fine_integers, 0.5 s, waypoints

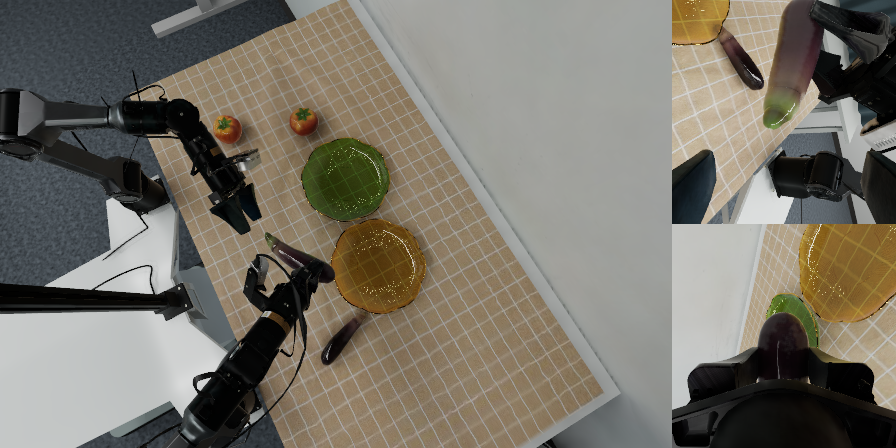R 303 -131 245, 71 40 -58, -49 -31 -82, 43. L 238 15 279, 5 -90 -44, -28 -44 86, 80. Camera 312 -214 942, 11 21 -97, 88 -47 0
30337,-13115,24517,-19610,11099,-6002,4316,23751,1546,27865,20190,-2500,2325,7998

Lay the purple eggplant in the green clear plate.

27873,-12915,24708,-19062,10537,-6021,3633,22929,-589,27817,19659,-3098,2088,8021
